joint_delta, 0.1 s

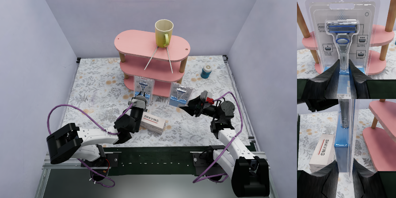R joints 1 53 17 46 -69 6, 225 -139 215, 33 94 6, 94 -33 6, 20. L joints -64 74 28 67 -48 21, 273 63 255, 95 -22 23, -21 -97 -9, 15. Camera -172 16 949, 51 2 -86, 0 -100 -2

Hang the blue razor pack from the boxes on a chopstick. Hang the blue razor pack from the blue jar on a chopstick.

R554687567672454565488 L534524523554546477485
